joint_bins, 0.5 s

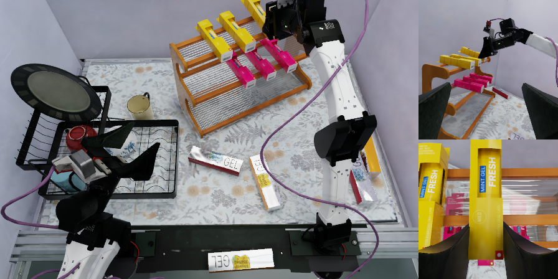R joints 11 124 143 -43 -15 -6, 566 -151 331, 82 41 -40, 45 -89 0, 36. L joints -17 9 18 28 18 -23, 168 187 362, 64 -51 58, -69 -71 13, 91. Camera -183 23 941, 50 1 -86, -1 -100 -2

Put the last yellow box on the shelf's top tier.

128 128 128 128 130 129 82 128 128 128 128 128 128 255
